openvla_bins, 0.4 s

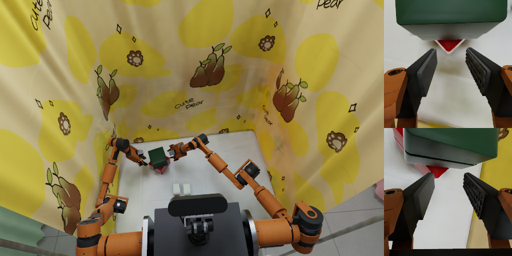R -142 170 1524, -45 24 86, -32 -94 10, 39. L -302 213 1498, 35 43 83, 34 77 -54, 39. Camera 1481, -3 -57 -82

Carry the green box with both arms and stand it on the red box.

131 126 120 128 128 128 140 123 119 116 128 128 128 141
